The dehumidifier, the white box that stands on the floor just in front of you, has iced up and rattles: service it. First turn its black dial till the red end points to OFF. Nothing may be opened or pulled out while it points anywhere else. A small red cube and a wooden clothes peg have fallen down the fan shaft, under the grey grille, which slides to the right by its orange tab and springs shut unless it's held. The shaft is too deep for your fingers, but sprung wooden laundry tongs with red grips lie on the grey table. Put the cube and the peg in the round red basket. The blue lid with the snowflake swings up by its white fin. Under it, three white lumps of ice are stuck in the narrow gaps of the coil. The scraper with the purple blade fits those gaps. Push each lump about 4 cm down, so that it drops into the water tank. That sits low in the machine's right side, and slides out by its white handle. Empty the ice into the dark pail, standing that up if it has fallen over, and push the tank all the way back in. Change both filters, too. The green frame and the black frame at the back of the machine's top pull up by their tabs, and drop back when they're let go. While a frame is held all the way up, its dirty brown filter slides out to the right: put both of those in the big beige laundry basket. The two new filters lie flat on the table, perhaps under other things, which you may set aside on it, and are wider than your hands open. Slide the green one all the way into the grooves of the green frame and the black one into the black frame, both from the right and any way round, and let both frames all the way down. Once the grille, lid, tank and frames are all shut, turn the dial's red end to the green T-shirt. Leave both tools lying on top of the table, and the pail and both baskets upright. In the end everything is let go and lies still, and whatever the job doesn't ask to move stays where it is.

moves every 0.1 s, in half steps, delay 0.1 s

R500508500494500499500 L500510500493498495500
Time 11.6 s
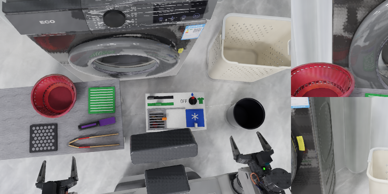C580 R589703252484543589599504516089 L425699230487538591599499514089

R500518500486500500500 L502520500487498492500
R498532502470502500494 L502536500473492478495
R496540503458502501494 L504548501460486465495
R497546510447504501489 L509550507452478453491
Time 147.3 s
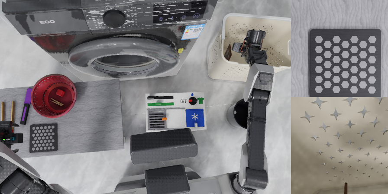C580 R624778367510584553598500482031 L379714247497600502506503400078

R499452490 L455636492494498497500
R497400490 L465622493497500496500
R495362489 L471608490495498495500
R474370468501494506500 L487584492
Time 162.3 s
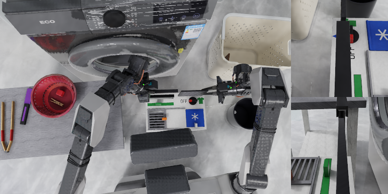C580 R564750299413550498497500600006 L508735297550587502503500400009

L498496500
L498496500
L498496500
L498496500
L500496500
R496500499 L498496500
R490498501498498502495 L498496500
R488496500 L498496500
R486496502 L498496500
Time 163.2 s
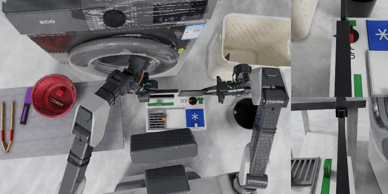C580 R563750299413550498498501600006 L508735297550587502503500400009

R490498501 L498496500
R494498499 L500496500
L500496500
L498496500
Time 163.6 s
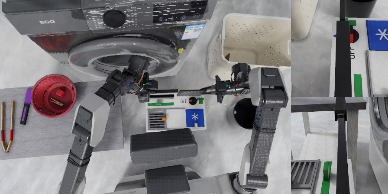C580 R562749299413550497497501600006 L508735297550587502503500400009

L498496500
L500496500
L498496500
L498496500
L498496500
L500496500
L500496500
L498496500
L498496500
R492498499 L500496500
R484498498 L500496500
R478498497 L498496500
R478500497 L498496500
R480500497 L498496500
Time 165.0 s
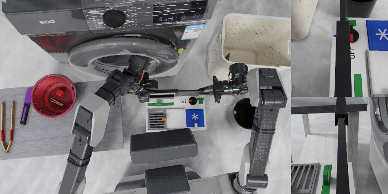C580 R559749299413550497497501600006 L508735297550587502503500400009

R478498497 L500496500
R486496498 L498496500
R494498499 L498496500
L500496500
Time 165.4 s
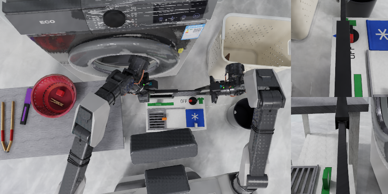C580 R556749299413550497497500600006 L508735297550587502503500400009

L500496500
L498496500
L498496500
L500496500
L498496500
L498496500
L498496500
L498496500
L500496500
L498496500
R482498500
R464498499 L500496500
R452498498 L498496500
R452500496 L498496500
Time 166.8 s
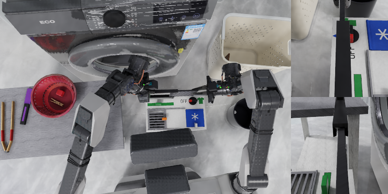C580 R551749299413549497498502600006 L508735297550587502503500400009

R446500497 L500496500
R440500496 L498496500
R432500493 L498496500
R432498493 L500496500
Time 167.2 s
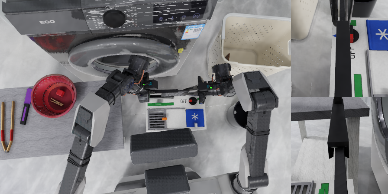C580 R541750299414550498499502600006 L508735297550587502503500400009

R436496494 L498496500
R442496495 L498496500
R456496498 L498496500
R464496499 L500496500
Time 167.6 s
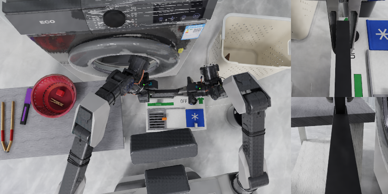C580 R530750298414550497498502600006 L508735297550587502503500400009

R478496499 L500496500
R488496498 L500496500
R488496500 L500496500
R488496500 L498496500
R488496498 L498496500
R488496498 L498496500
R490496501 L498496500
R490496499 L500496500
R490496499 L500496500
R490496499 L500496500
R490496501 L498496500
R490496499 L498496500
R490496499 L500496500
R490496499504496501525 L500496500
R490496499504496501525 L500496500
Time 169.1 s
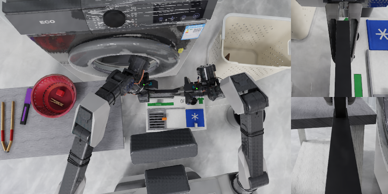C580 R528750298413550497498502600009 L508735297550587502503500400009

R496500501502500500517 L500496500
R507506505 L498496500
R510506503 L498496500
R508506501 L500496500
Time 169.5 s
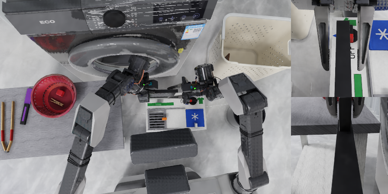C580 R525748298412548497496499600029 L508735297550587502503500400009

R504504501 L500496500
L498496500
L498496500
R528500502 L498496500
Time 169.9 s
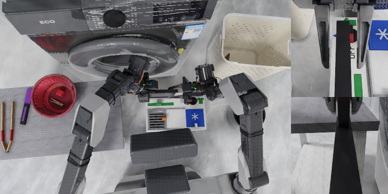C580 R526749298413549497496500600029 L508735297550587502503500400009

R558500503 L500496500
R590502503500502486500 L500516500
R605500501501502474500 L500538500
R597494498502502452500 L500576502
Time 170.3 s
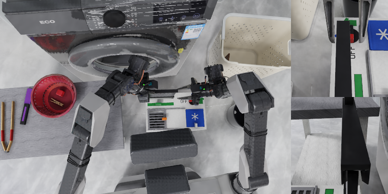C580 R539750296416555496495501600029 L508735297550587502503501400009

R585494497505502432500 L500612500
R570484491507498430506 L500630498
R564482488507498432506 L500632500
R564486488507498432506 L498626500
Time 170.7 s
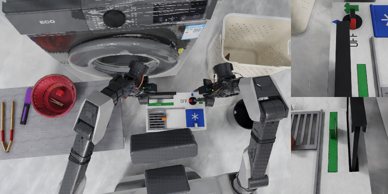C580 R559752294453588497498502600032 L508751297550586502503501400009

R562488488506498434500 L498622498
R544490489505498448500 L498604498
R529494492501498462500 L498590498
R512496498500498482500 L498566500
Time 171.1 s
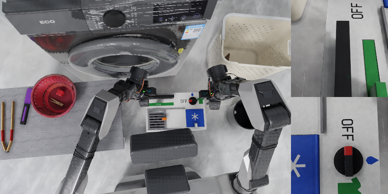C580 R572751292495600500498500600036 L508769297550587502503500400009

L498554498
R496498501 L498538500500500500526
R496500501 L498528498500500500526
R496500501 L498522500500498500519
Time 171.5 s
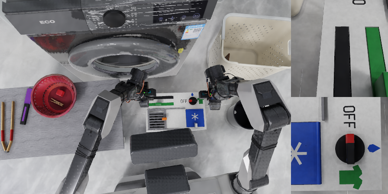C580 R573750291501600500497500600036 L508774297550587501502500400016

L498522500
L498522500
L498524498
L496520498
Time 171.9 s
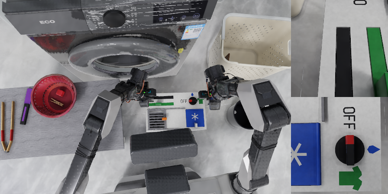C580 R572750291500600500497500600036 L509774297550587502503501400034

L498512498
L498506500
L498476502
L498450502
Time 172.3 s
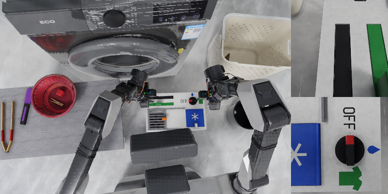C580 R572750291500600500497500600036 L509776297550587502503500400034

L485410504
L471382506
L457384505
L447398503
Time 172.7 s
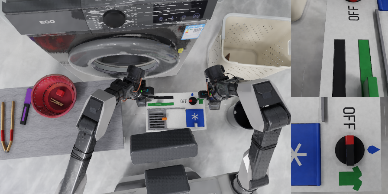C580 R572750291500600500497500600036 L505760296550587501503500400034

L449428502
L460450501
L480474499
L492490499
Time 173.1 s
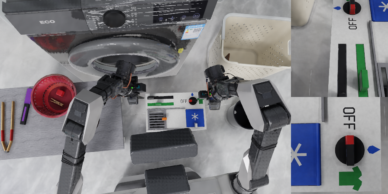C580 R572750291500600500497500600036 L497747297550586502503501400034

hold
hold
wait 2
R486522502 L500492484
R471544506 L502484470
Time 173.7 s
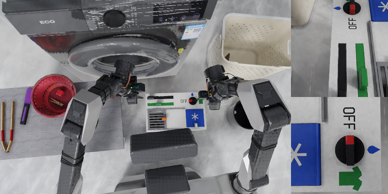C580 R572750292500600500497500600036 L496746296550587502503500400034

R453578504 L503474462
R441600505498498500500 L509466459
R454600498 L507472461
R472590494 L506476467
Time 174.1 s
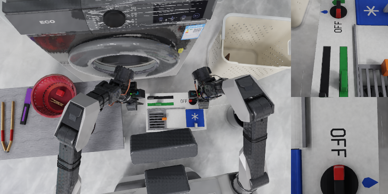C580 R562764294499600502497498600036 L497742289550586501503499400034

R491570493 L502486482
R501556496 L503492494
R504532497498500498470
R504514497498500500470
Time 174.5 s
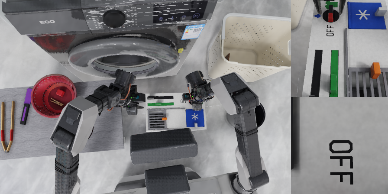C580 R560776293499600501497499600030 L497740285551586501503500400034

R502504500500498500483
hold
hold
hold
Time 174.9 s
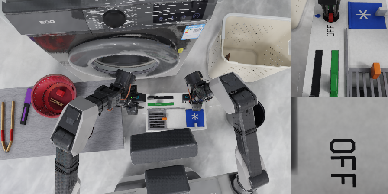C580 R560777294499600501496499600009 L497740285550586501503500400034

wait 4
R502500500500520500500
R502500500500542500500
R502500500500568500500
R500500500500586500500
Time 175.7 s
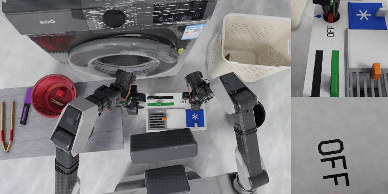C580 R560777294499600501518499598009 L497740285550586501503500400034

R500500500500594500500
R500500498500596500500
R500500498500598500500
R501500496498598500500
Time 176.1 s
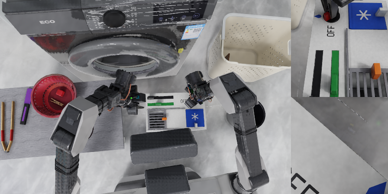C580 R560777294499600501579500562009 L497740285550586501503500400034

R501500496498596500500
R498500498498596500500
R498500498498598500500
R499500496500598500500
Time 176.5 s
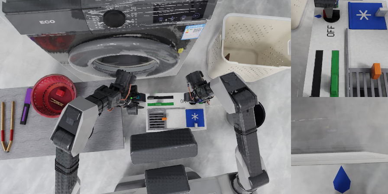C580 R560777294500600501600500491009 L497740285550586501503500400034

R498500498500596500500
R500500498500596500500
R498500498500598500500
R498500498500596500500
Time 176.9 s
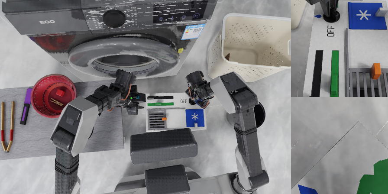C580 R560777294501600501567500426009 L497740285550586501503500400034

R498500498500584502500
R498500498500572502500
R496500498500554502500
R496500498500540502500
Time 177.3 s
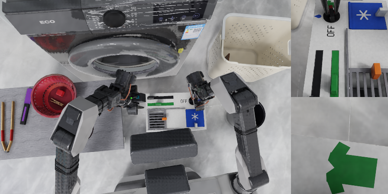C580 R560777294501600500514500401009 L497740285550586501503500400034

R496500499500520502529
R496500499500504500529
R498500500500502500519
hold
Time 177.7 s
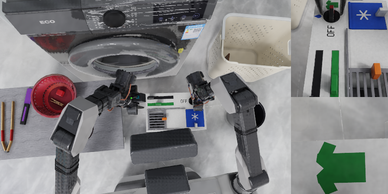C580 R560777294500600500501500400036 L497740285550586501503500400034

hold
hold
hold
hold
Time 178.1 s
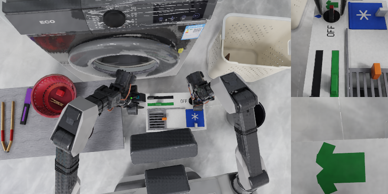C580 R560777294500600500501500400037 L497740285550586501503500400034

hold
R500474500
R500450500
R476416501
R452396498502496500500
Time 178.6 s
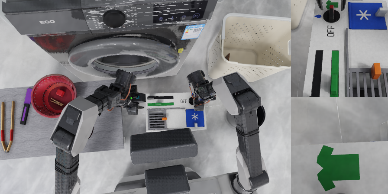C580 R560772293501600499499499400037 L497740285550586501503500400034

R432400499504492502500
R426412499506494503500
R440436494504494502500
R452454494502494502500
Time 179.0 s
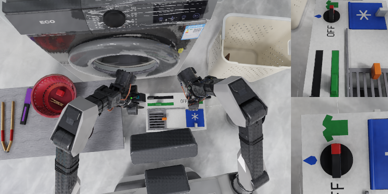C580 R548754291501600500502500400037 L497740285550586501503500400034

R478476499
R492492503
hold
hold
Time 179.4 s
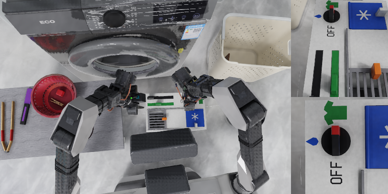C580 R544750291500600500504500400037 L497740285550586501503500400034

hold
hold
hold
hold
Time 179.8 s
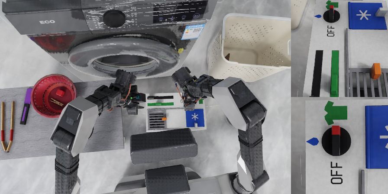C580 R544750291500600500504500400037 L497740285550586501503500400034

hold
hold
hold
hold
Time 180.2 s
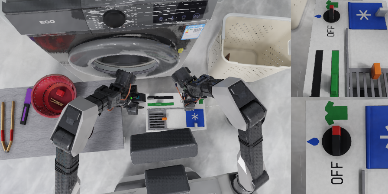C580 R544750291500600500504500400037 L497740285550586501503500400034

hold
hold
hold
hold
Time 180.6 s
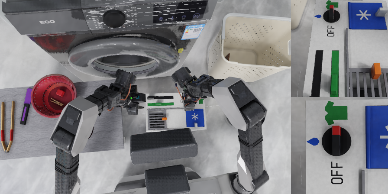C580 R544750291500600500504500400037 L497740285550586501503500400034

done
